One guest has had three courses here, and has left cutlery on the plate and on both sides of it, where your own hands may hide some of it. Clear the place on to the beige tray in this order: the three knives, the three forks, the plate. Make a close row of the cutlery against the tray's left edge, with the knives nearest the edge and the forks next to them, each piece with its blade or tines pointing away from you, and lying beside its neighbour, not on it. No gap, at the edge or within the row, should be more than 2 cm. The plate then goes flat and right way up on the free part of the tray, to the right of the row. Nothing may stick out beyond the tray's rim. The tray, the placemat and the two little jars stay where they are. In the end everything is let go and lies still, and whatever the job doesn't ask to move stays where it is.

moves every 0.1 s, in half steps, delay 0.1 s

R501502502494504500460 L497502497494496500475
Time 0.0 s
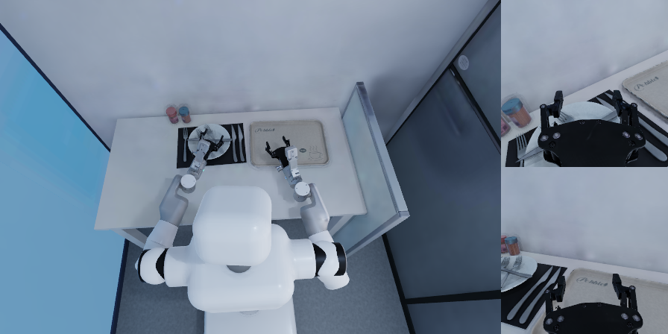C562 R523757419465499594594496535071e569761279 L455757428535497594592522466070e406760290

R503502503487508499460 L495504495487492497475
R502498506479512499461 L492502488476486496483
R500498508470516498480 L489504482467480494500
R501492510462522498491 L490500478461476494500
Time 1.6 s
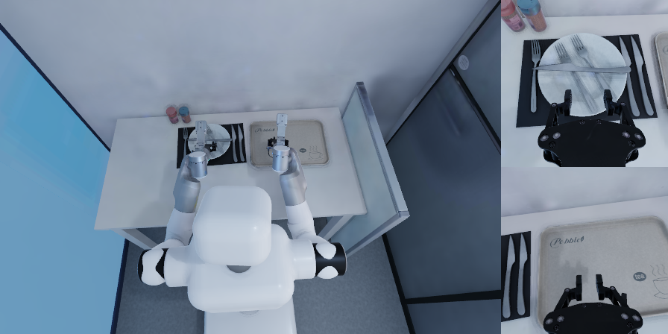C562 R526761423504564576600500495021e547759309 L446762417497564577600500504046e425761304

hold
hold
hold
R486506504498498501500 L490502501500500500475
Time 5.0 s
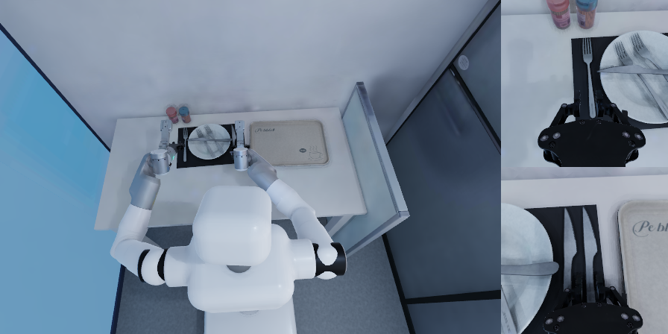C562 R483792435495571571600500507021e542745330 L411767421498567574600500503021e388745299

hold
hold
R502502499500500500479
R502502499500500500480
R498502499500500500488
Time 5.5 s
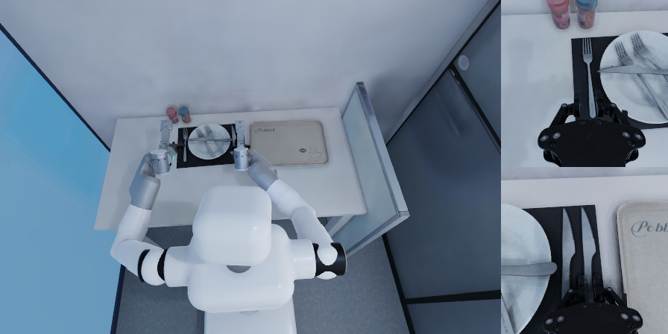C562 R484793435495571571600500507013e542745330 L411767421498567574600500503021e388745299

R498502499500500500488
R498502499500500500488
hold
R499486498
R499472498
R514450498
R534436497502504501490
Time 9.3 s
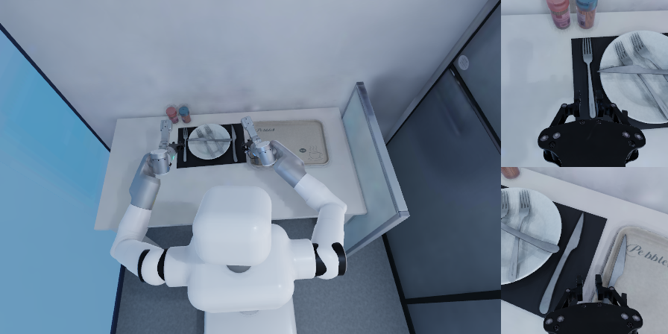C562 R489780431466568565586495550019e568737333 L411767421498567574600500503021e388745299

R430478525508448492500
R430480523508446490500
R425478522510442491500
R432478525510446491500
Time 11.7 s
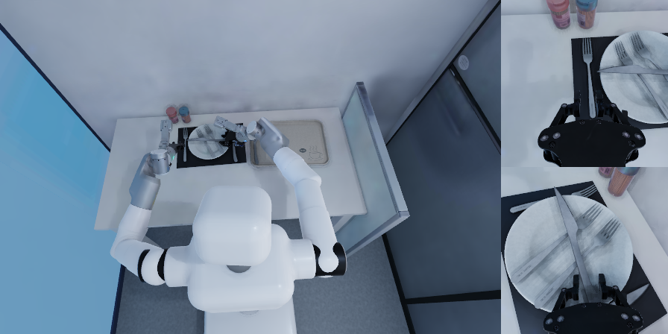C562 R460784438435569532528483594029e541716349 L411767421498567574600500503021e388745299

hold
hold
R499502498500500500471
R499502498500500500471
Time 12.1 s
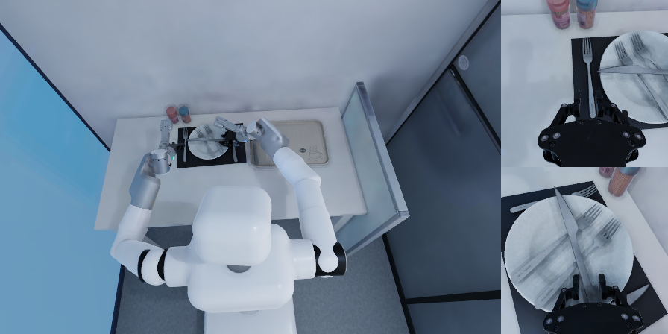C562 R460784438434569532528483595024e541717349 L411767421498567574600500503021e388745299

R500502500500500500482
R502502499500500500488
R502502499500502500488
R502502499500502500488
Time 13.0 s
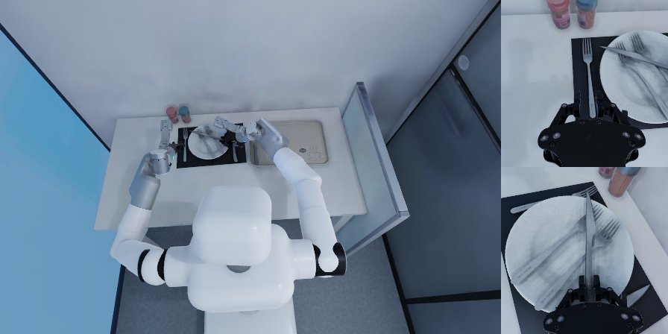C562 R460784437435568532528483594013e543717349 L411767421498567574600500503021e388745299

R507454502501518502490
R512442505501534504490
R528452488502538506490
R540466481502540506490
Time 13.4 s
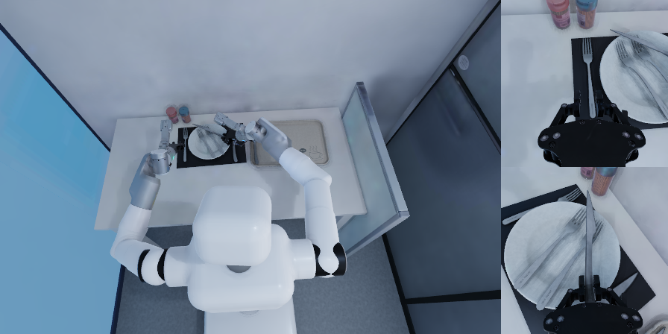C562 R464777438441569543544483588013e552718348 L411767421498567574600500503021e388745299

R561484471499542504490
R572492468499544504490
R582500465500548506490
R583504463500550506490
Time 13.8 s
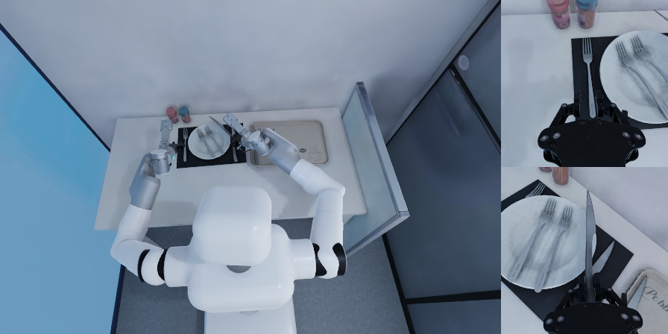C562 R478774433457567560571484568013e565727340 L411767421498567574600500503021e388745299

R585506460500550506490
R583506461500550506490
R581512463498550507490
R575518465498550507490
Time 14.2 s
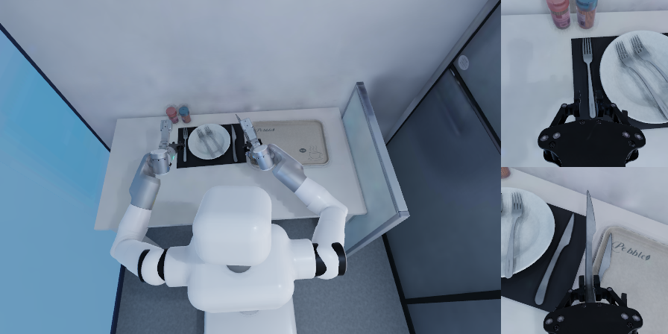C562 R497775427481566572592486537013e569741328 L411767421498567574600500503021e388745299

R558534470500542506490
R545550473500534506490
R526556482499518502490
R511554493
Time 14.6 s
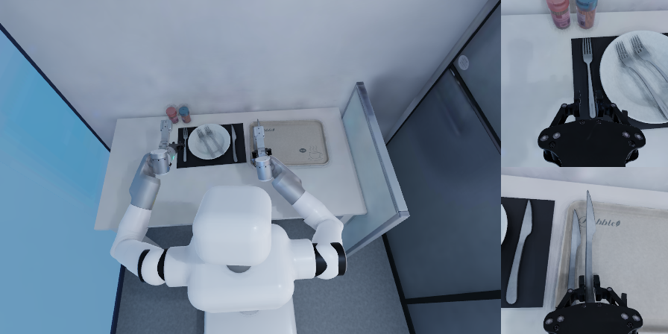C562 R509783422500566575599489511013e567750318 L411767421498567574600500503021e388745299

R502542499e496510486
R502532499e495508489
R494516500
R490502501
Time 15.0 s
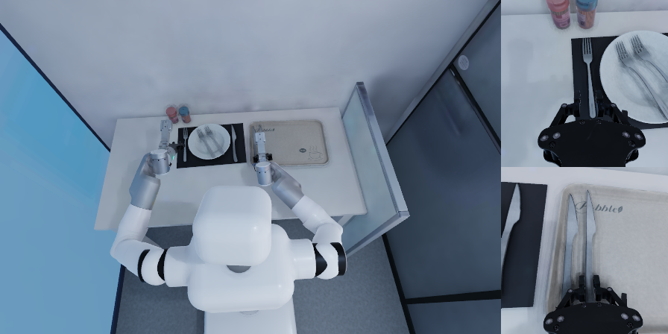C562 R510791421501567574599488509013e566752315 L411767421498567574600500503021e388745299

R490494503
R493494504
R497494505
R499494504
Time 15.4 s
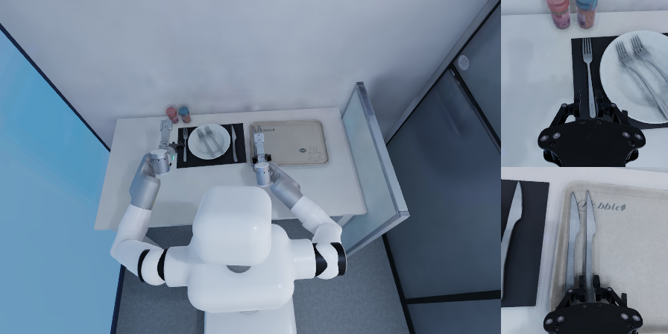C562 R509792421501567574599489509013e566752315 L411767421498567574600500503021e388745299

R499494504
R499494504
R499494504
R499496502
R498496501
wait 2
R498498501501500502514
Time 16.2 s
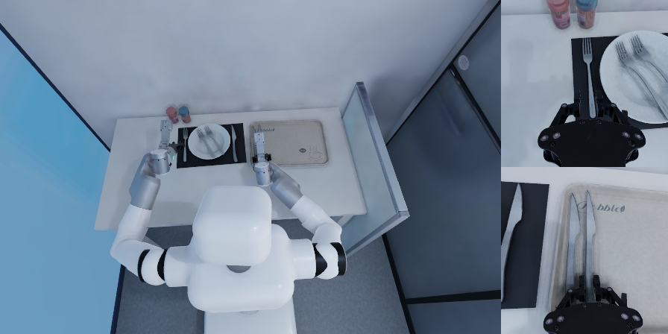C562 R509792421501567575599489509013e565752316 L411767421498567574600500503021e388745299

R498498501500500500507
R500498500500500500505
hold
R500484500
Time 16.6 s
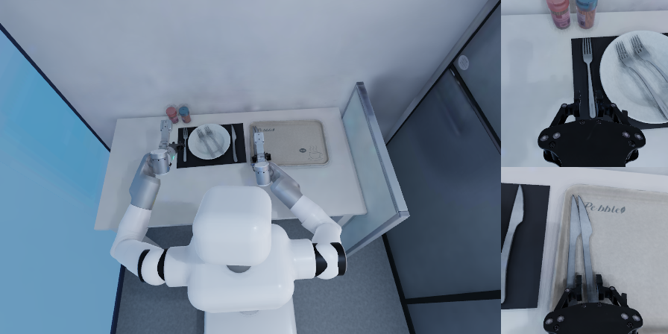C562 R509791421500566575599489509021e565752316 L411767421498567574600500503021e388745299

R500470500499500502500
R468454505498500507500
R436450509496502507500
R404460514496502509500
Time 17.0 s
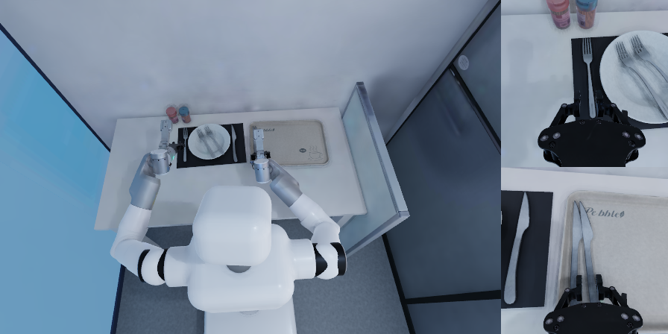C562 R505785421499568573599491509021e562752317 L411767421498567574600500503021e388745299

R394476514496500509500
R394490512496500507500
R394492512496502507500
R418494510495502505500
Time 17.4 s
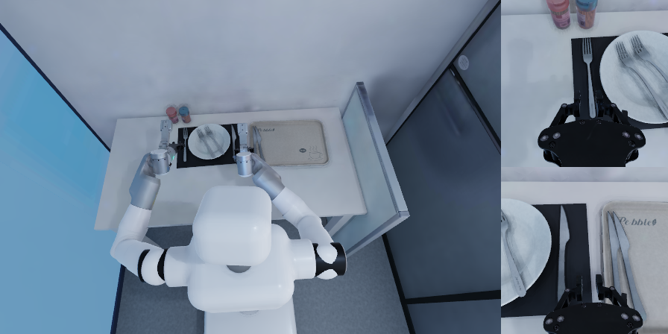C562 R486781424496570571600497508021e547750323 L411767421498567574600500503021e388745299

R442494508
R474498505
R490500501
hold
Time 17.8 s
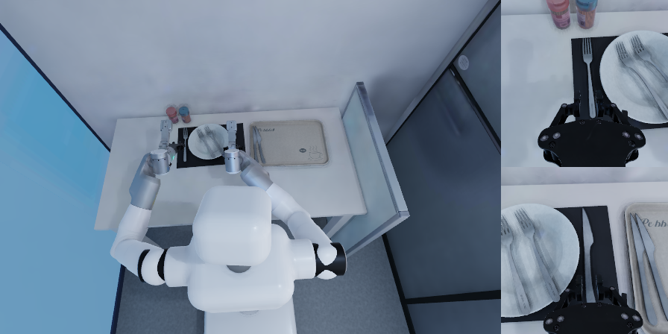C562 R475780425495571570600500508021e538748326 L411767421498567574600500503021e388745299

hold
R502516501
R503532503
R502548501
R506558500
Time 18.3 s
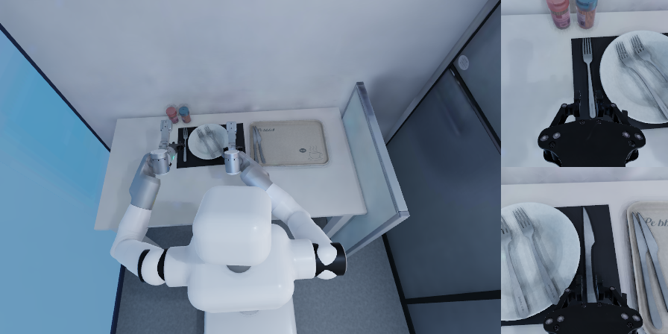C562 R475783426495570571600500508021e538748326 L411767421498567574600500503021e388745299

R506548498e519496507
R505534496e520494511
R509514504
R505514503
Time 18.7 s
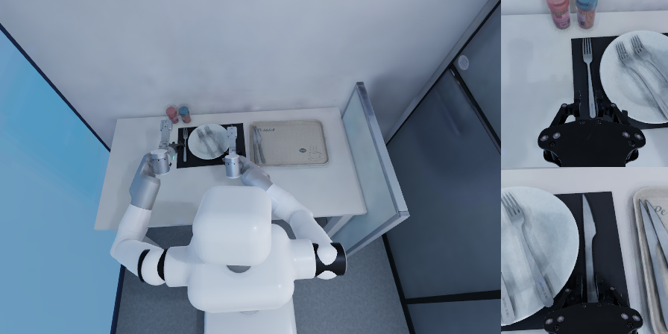C562 R475791425495571570600500507021e540747327 L411767421498567574600500503021e388745299

R504510501
R504504501
hold
hold
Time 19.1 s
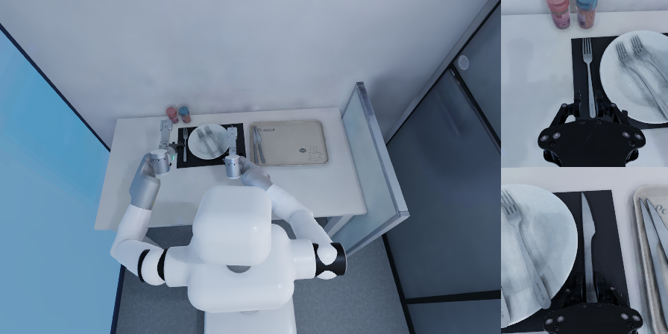C562 R475792425495571570600499507020e540747327 L411767421498567574600500503021e388745299

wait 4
R500502500501500502480
R500502500501500502480
R499502498500500500487
R499502498500500500487
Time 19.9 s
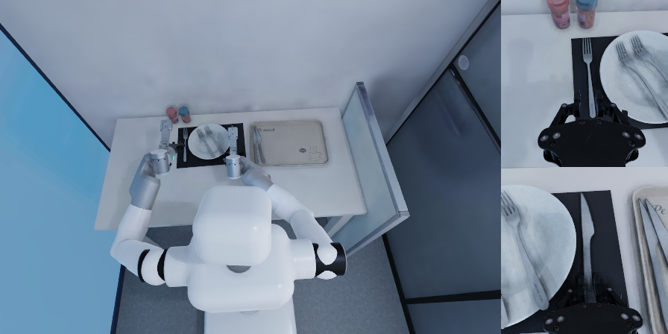C562 R476793426495571571600500507014e541747327 L411767421498567574600500503021e388745299

R499502498500500500487
hold
R499484498
R500468500
R532452502
R565444501502502501490
R596460501
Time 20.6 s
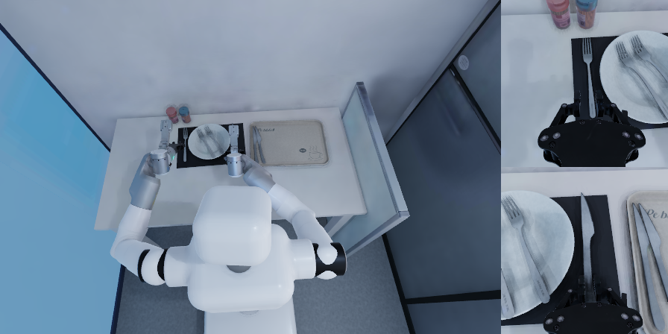C562 R482785425495571570600500507014e546748326 L411767421498567574600500503021e388745299

R601480497500504500490e580506482
R611492497
R613492498
R609504495502504499490
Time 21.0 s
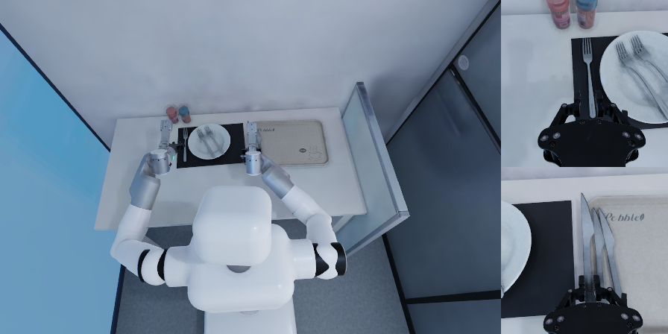C562 R499783424496571570600500506014e559749323 L411767421498567574600500503021e388745299

R604514494
R569528496
R546536500e520508476
R514538498e500510484
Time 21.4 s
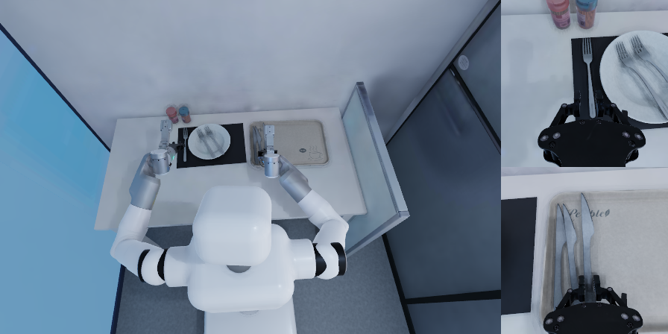C562 R516786423497570571600500504014e571749318 L411767421498567574600500503021e388745299

R503538497
R492518500
R492506500
R490498503
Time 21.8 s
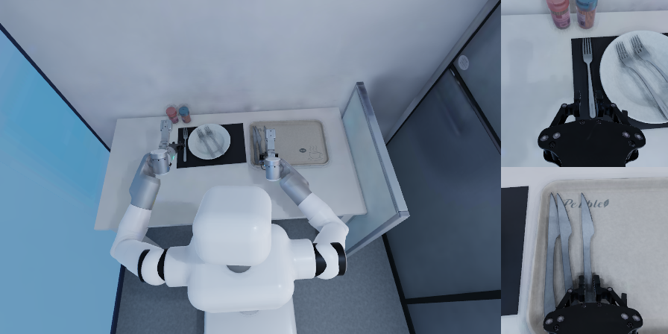C562 R517792423497571570600500504014e571750316 L411767421498567574600500503021e388745299

R490498503
R492498502
R494496502
R497496503
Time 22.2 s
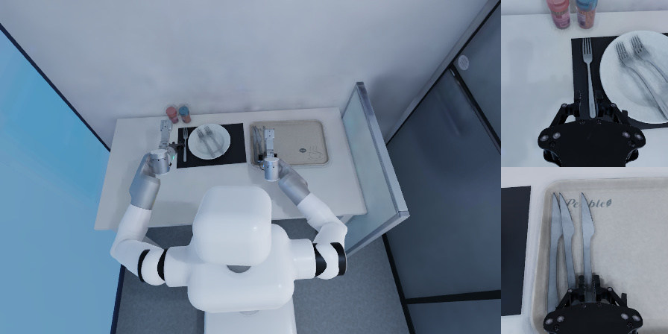C562 R516792422498571570600500504014e570750316 L411767421498567574600500503021e388745299

R497496503
R497496503
R497496503
R499498502
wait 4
R500498500500502500519
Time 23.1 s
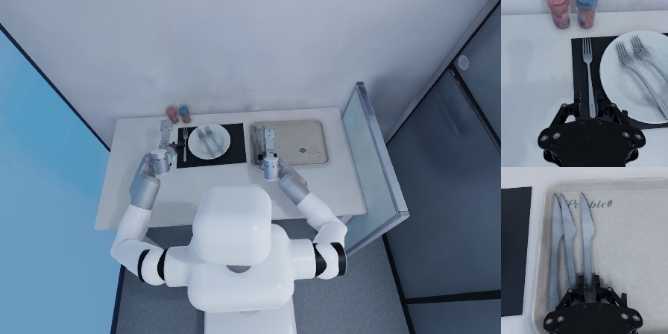C562 R515792423497571571600500504014e570750316 L411767421498567574600500503021e388745299

R500498500500502500519
R498498501500500500516
Le480482501
Le476476502
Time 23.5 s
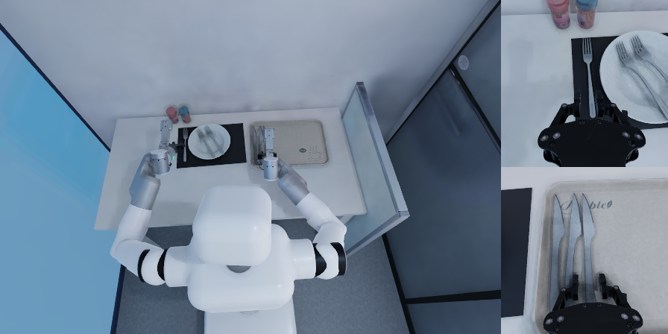C562 R515792423498571571600500504031e569750316 L411767421498567574600499503021e388745299

L496498499
R500484500500498500500 L502504499
R499466498500496500500 L504508499498498501500
R467448509502486499500 L505516496e486484502
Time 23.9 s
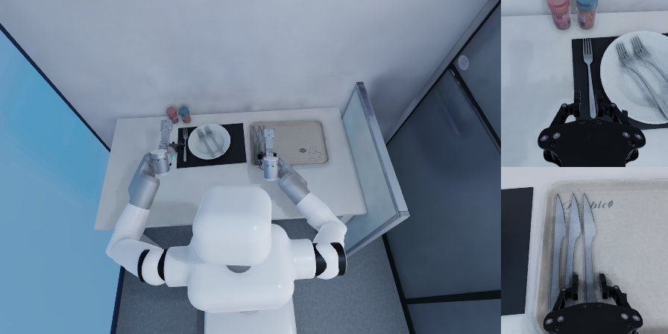C562 R515790422497571570600500505031e569750317 L410767421497567574600500504021e385743300

R436442515502476499500 L508520498e484482502
R406452520501476502500 L501524498498498501500
R398466522501480502500 L504526499496496499500
R380476523500478500500 L507534496496496499500
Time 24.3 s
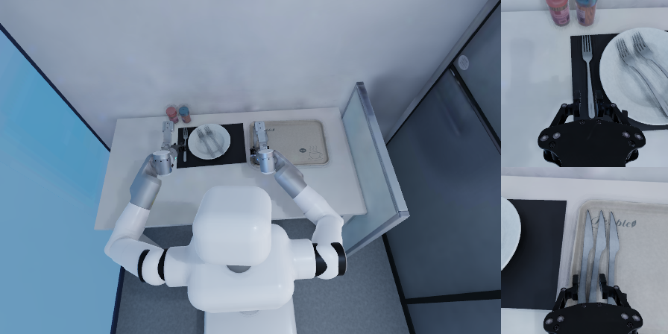C562 R499781425485571569598501520031e564746325 L412771421496568574600500505021e385743300

R370478525502474499500 L509536495496496499500
R364476525502472499500 L509536495496496499500e497494503
R368476526502472499500 L509534495496496499500e495494505
R378476525502476499500 L503526497
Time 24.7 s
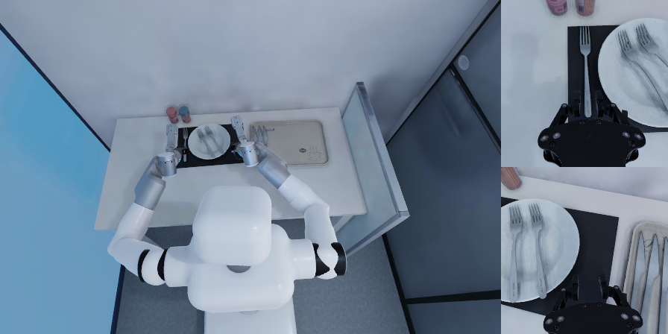C562 R476778429474571565593501536031e552741333 L414776420495569572600500507021e387744300

R390478524502478499500 L501522498498496499500
R417482516502484499500 L503518497
R444486513501490498500 L503516497
R473494507e483474515 L499512496
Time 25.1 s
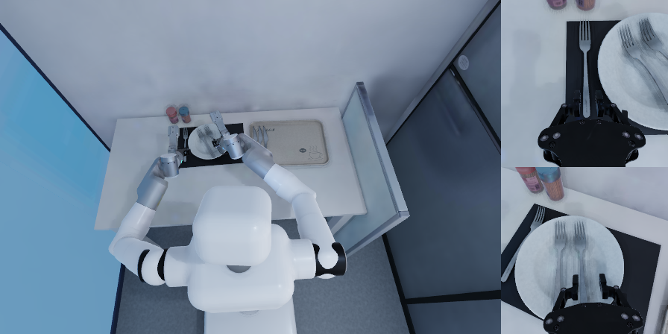C562 R456775433465571561587501549031e541732341 L414779421494570571600500509021e387744301

R491494505e498484509 L499510496
R504496505 L499508496
R505500505 L499506496
R505502503 L499506496
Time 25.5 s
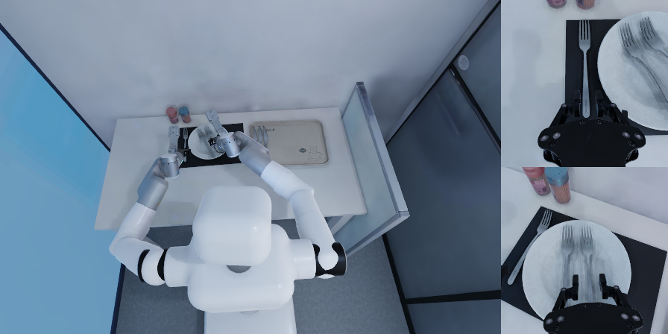C562 R453774433464571561586500550031e539730342 L414780421494570571600500509021e387744301

R504502501 L499506496
L496502499
L498500499
hold
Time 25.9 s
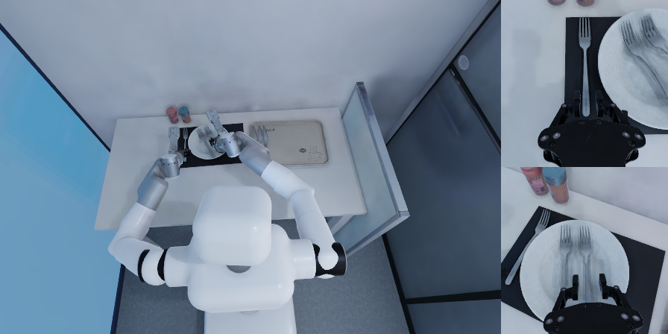C562 R454774434465571561587500550031e539730342 L414781420494570571600500509021e387744301

hold
hold
hold
R499514498500498500485 L500516500
R501528496500498500486 L499532502
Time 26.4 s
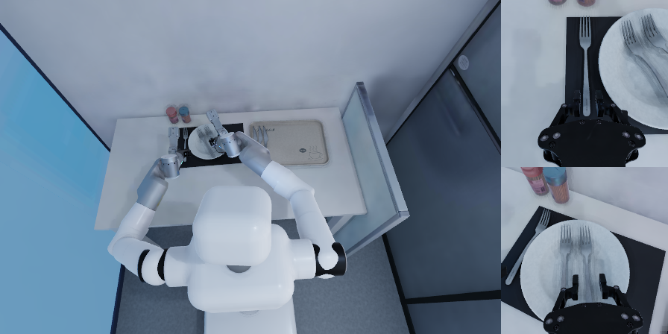C562 R454774433464571561586500550029e539730342 L414781420494570571600500509021e387744301

R503542495500500500490 L498550499
R503546497 L499558496496498501500
R503536497 L501546496
R501524498e501494504 L503532495
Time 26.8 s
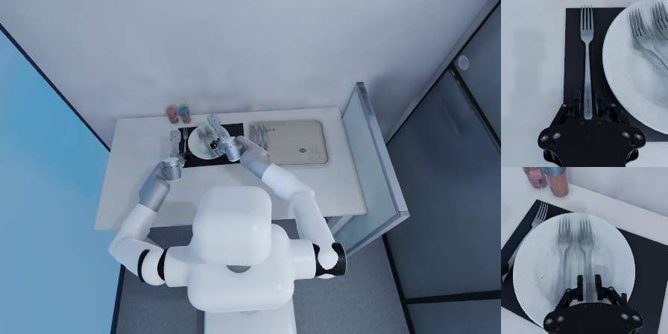C562 R454781433464570561586500551018e539731341 L414789420493570571600500510021e387745300

R498516499e502490508 L499520498
R504510505 L501520498
R504504505 L501514498
L501510498
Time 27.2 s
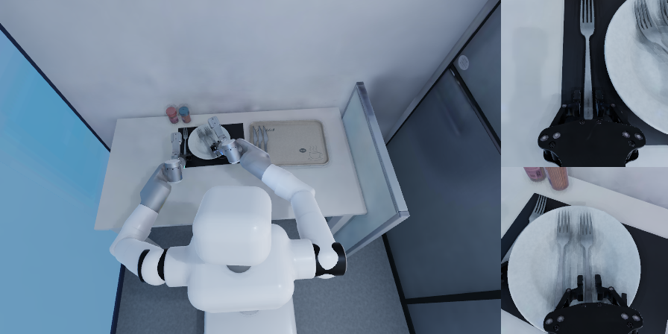C562 R454785433464571561586500551018e539731342 L414792420493570571600500510021e388745300

L501506498
L501504498
L501504498
L501504498
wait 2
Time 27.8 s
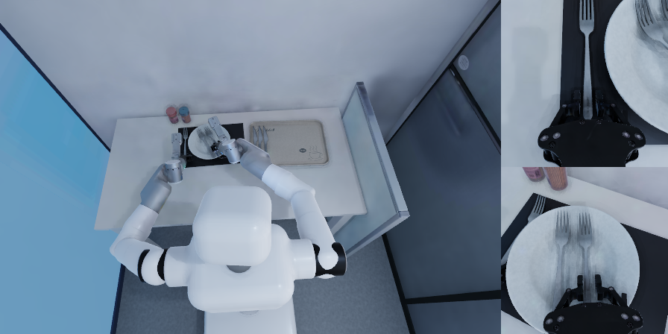C562 R454785433464571561586500551018e539731342 L414793420493571570600500510021e388745300

hold
R500500500500498500483 L500502500500500500479
R500500500500498500483 L500502500500500500479
R502500501500500500491 L500500500500500500488
R502500501500502500492 L500500500500500500489
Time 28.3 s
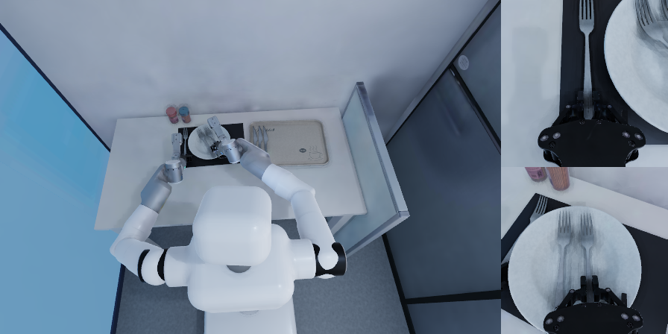C562 R454785433463570561586500551009e539730342 L414793420493571570600500510012e388746300

R502500501500500500492 L500500500500500500489
hold
hold
hold
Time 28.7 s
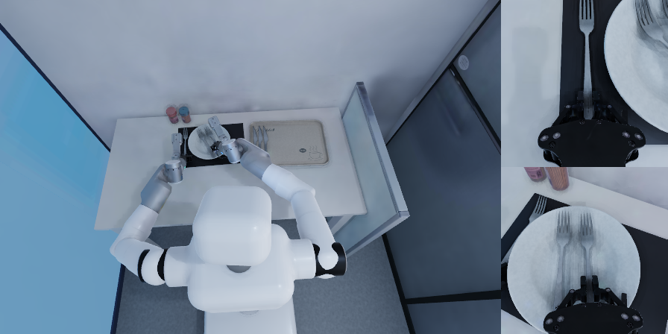C562 R454785433463570561586500551009e540730342 L414793420493571570600500510012e388745300

hold
R500486500500502500492 L500484500
R500470500 L500468500
R525458499502512501492 L499438502
R552454500504520501492 L497416505
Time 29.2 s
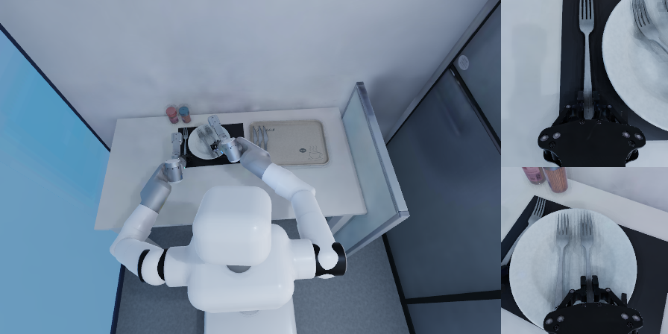C562 R455781433466570562587499549009e541731342 L414790419493572569600500510012e388745300

R573478495502518501492 L517420510
R583496494501516504492 L536434509
R600510493501518502492 L571462508
R606514494502518501492 L590478511
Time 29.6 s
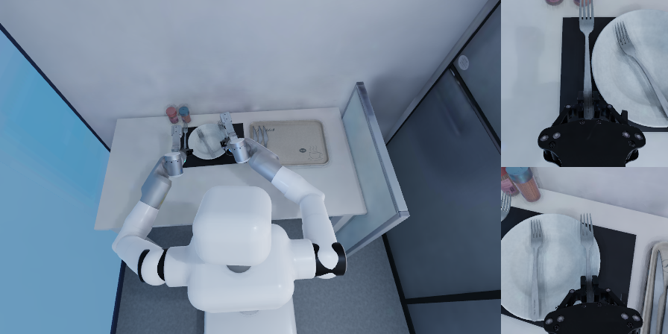C562 R470776433474568568593499537009e551735338 L419778420492571570599501511012e391746304

R612516492502520501492 L619494509
R621518494502522501492 L631494510
R618516493502522501492 L636494511
R618516493502522501492 L634494511
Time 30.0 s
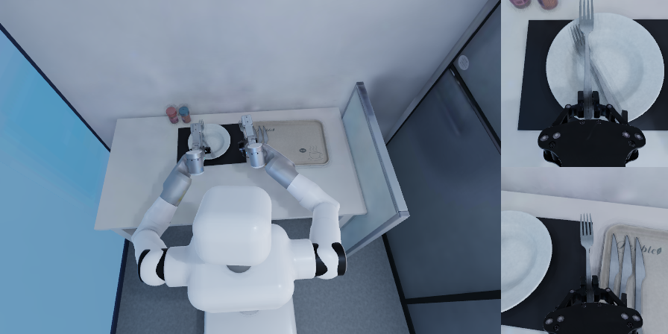C562 R493778433484566573597499523009e564739332 L441777421492571570599501511012e404751311

R608518493502518501492 L633496509
R600520493501516502492 L631496510
R585530493502516501492 L625506509
R577540493502518501492 L616516508
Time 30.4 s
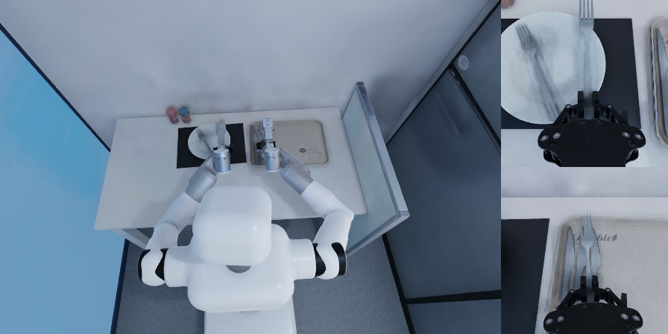C562 R517781433494564577600500508009e575741324 L469777423493571570599500510012e423752318

R543548492500510500492 L585544506
R519544495 L561562504
R501536496 L525560501
R497530497 L510544499
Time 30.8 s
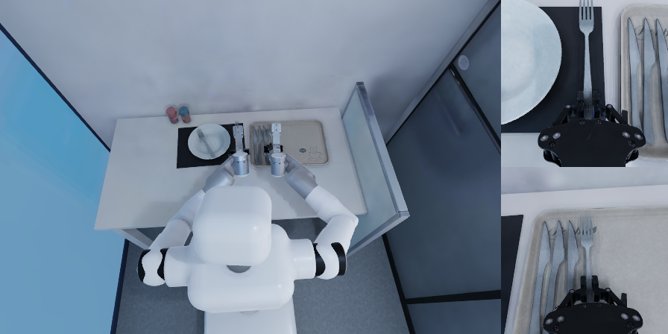C562 R523788432498563577600500503009e577743321 L482786424493571571600500510012e432752321

R491520496 L500532500
R488512495 L500528500
R491506496 L498516501
R495504497 L499506498
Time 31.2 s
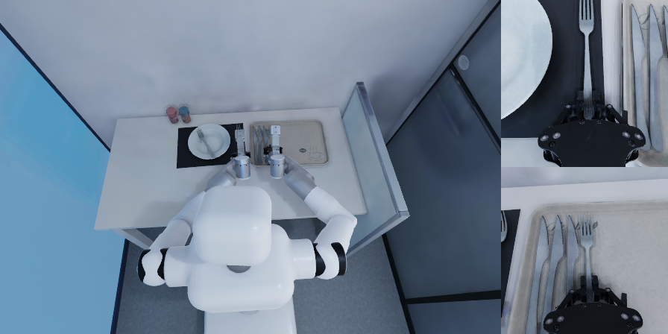C562 R522791432498563577600500503009e577743321 L483792424493571570600500510012e432752320

R498504499
R498504499
R498502499
hold
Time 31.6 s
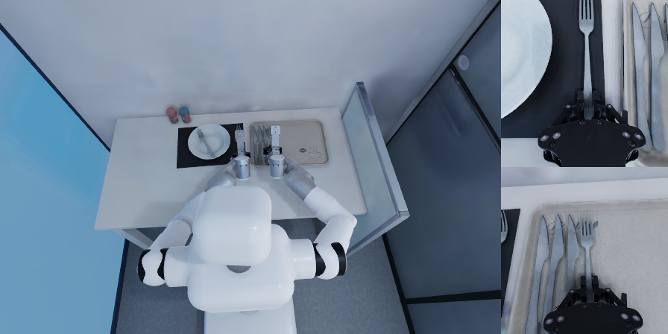C562 R522791432498564577600500503009e576743321 L482793424493571570600500510012e432752320

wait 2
R498500501500500500514 L498500501500500500514
R498500501500500500506 L498498501500500500509
R500498500 L498498501500500500507
hold
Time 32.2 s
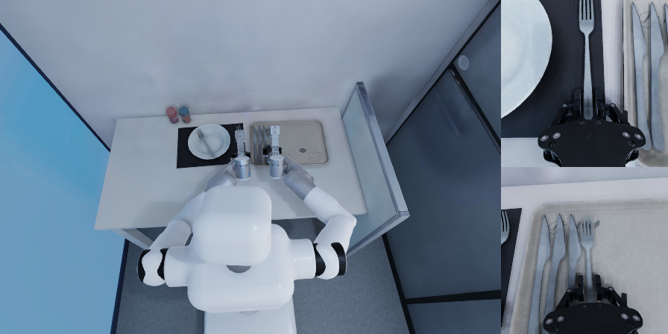C562 R521791432497564577600500503016e576744321 L482793424493571570600500510020e432752320

R502484499 L500484500
R500470500498498501500 L500468500
R475454501498488501500 L477446500504506499500e459494503
R453442502499482498500 L454430498508512498500e432496496
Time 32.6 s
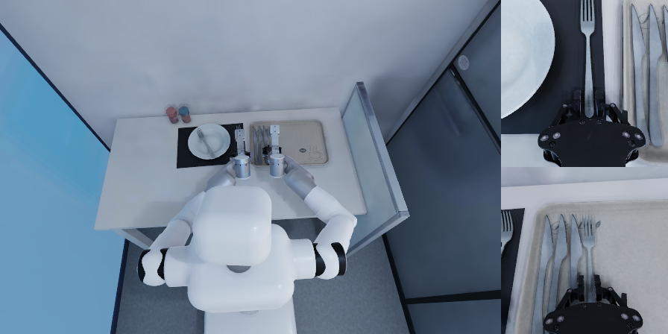C562 R520789431496565576600500505015e576743322 L482789423494571570600500509020e430752320

R424450502500482500500 L416438496511510501500
R407464501498486501500 L404454489508508500500
R389478497498484501500 L388468483506508500500
R381480497498482501500 L379470483508508500500
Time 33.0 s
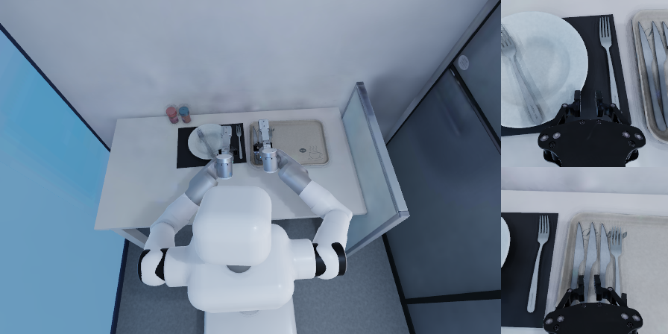C562 R505781431488566574599500516015e571741327 L467779421500567574600500501020e414751316

R377482496498480499500 L373472483506508500500e395482442
R375480497498480499500 L372472481506508500500e398472437
R375480497498480499500e419490528 L371470481509508502500
R375480497498480499500e416486527 L368472480507508502500
